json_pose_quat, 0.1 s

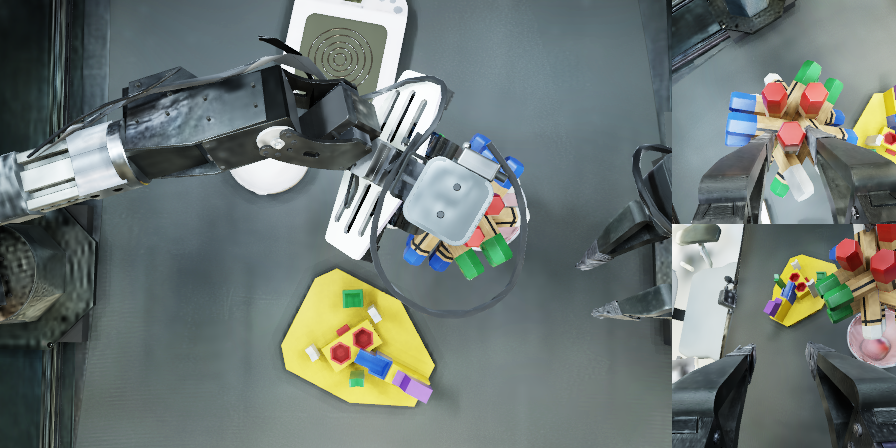R -9 -197 311, -35 69 -64, 91 10 -40, 37. L 71 -74 286, -20 -64 -75, -88 45 -15, 21. Camera 7 -5 863, 7 6 -100, 0 -100 -6
{"right": {"position": [-0.009, -0.197, 0.311], "rotation": [0.410, -0.661, -0.617, -0.118], "gripper": 0.037}, "left": {"position": [0.071, -0.074, 0.286], "rotation": [0.261, 0.466, -0.810, 0.242], "gripper": 0.021}}

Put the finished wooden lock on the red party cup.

{"right": {"position": [-0.020, -0.210, 0.298], "rotation": [0.379, -0.637, -0.648, -0.176], "gripper": 0.038}, "left": {"position": [0.083, -0.105, 0.274], "rotation": [0.333, 0.483, -0.773, 0.239], "gripper": 0.000}}
